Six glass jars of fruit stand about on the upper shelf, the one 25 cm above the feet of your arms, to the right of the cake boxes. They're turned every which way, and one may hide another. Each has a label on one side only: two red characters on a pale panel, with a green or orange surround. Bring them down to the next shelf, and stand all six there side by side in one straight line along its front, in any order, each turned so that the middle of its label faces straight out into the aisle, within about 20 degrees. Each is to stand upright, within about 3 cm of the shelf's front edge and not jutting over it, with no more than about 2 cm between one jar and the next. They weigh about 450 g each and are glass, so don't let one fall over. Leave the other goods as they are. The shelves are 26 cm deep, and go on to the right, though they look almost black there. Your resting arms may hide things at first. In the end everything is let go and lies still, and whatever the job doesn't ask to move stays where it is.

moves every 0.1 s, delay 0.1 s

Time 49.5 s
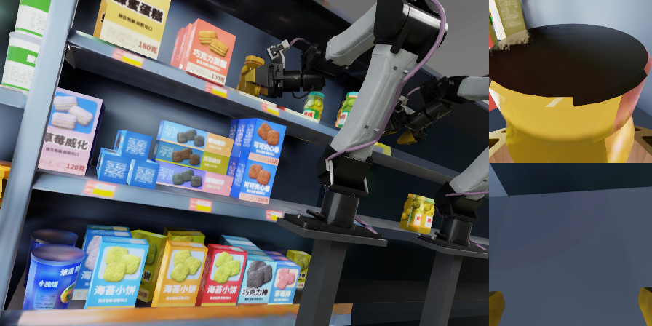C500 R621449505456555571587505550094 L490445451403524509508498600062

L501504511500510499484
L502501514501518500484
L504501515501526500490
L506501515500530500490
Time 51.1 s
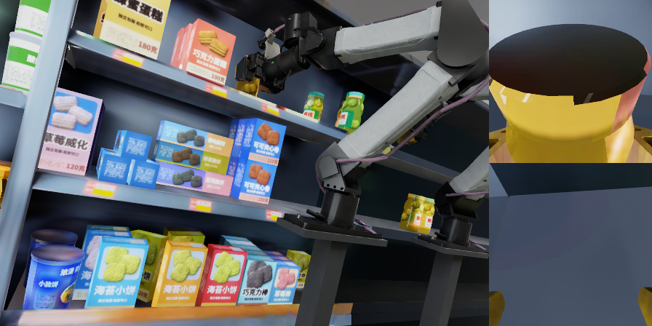C500 R621449505456555571587505550094 L490445453441524577579499561070

L505500507500506500524
L504497505501504501500
L509500491499499499500
L514503478498495498500
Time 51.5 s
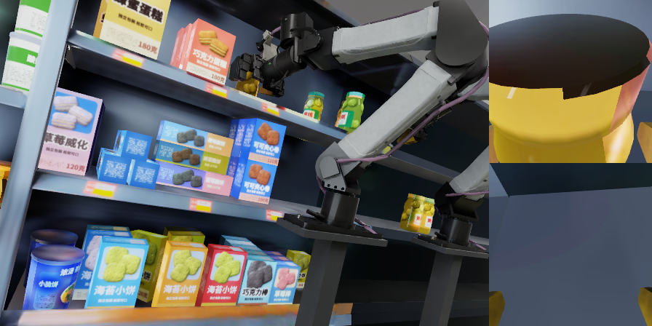C500 R621449505456555571587505550094 L490446453443525578581499559093

L517500472499488498500
L516499472500483499500
L514499478501478498500
L513502482501476498500
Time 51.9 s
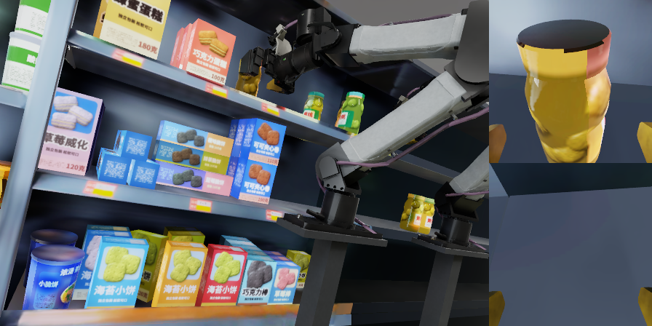C500 R621449505456555571587505550094 L497443445434523572574501568093

L511500482502473498500
L508496479504471499500
L506496480504470500500
L505495480504469501500
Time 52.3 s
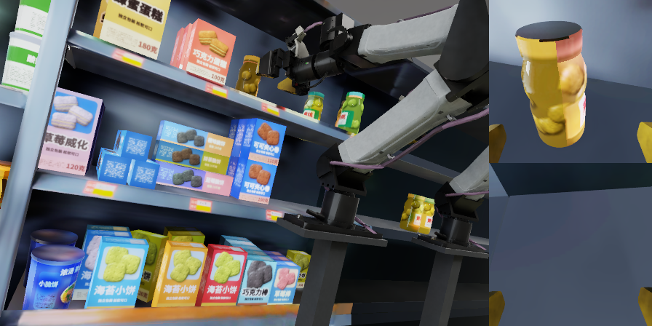C500 R621449505456555571587505550094 L504442444424521561563500578093

L507497486504471502500
L508496490505474503500
L504493491506479503500
L495493492506484502500
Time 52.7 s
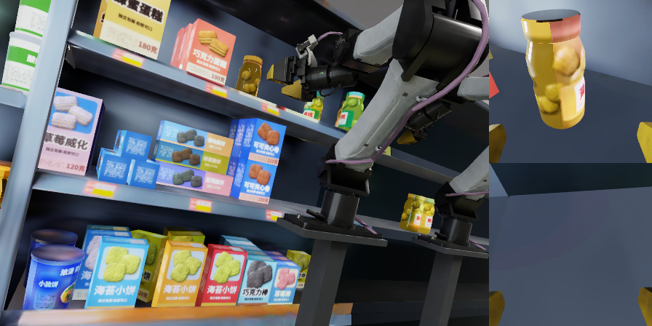C500 R621449505456555571587505550094 L510444444413520546547501588093

L491493495505488501500
L491494501505492500500
L493494504505495500500
L494494507505497500500
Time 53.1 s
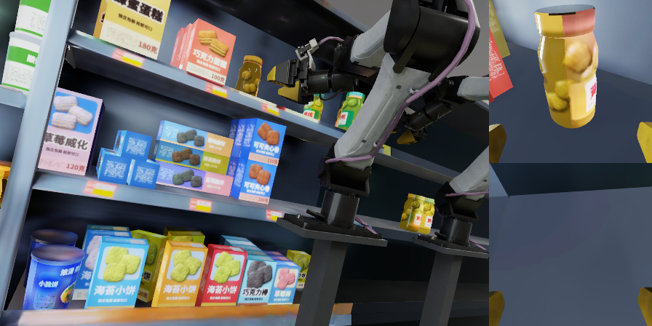C500 R621449505456555571587505550094 L508445444409519536537503593093

L494494507505498500500
L495495508505499500500
L496495507505500500500
L498495507504501500500
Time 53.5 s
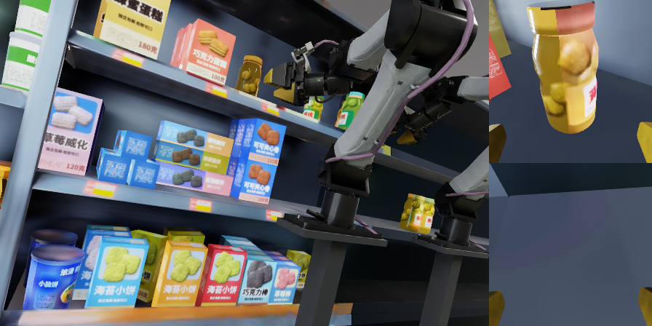C500 R621449505456555571587505550094 L506446445408519533534502594093

L500496506503501500500
L501497505
L501497504
L501497504
